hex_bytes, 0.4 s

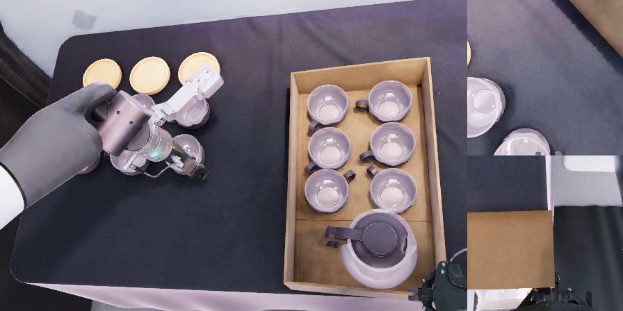R 83 792 77, -70 71 8, -12 0 -99, 3. L -291 833 336, 12 99 12, 70 0 -72, 19. Camera 875, -23 90 37, 97 25 0

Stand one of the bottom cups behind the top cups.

800800800800800800FFF83B8146BC7FF802804B6B
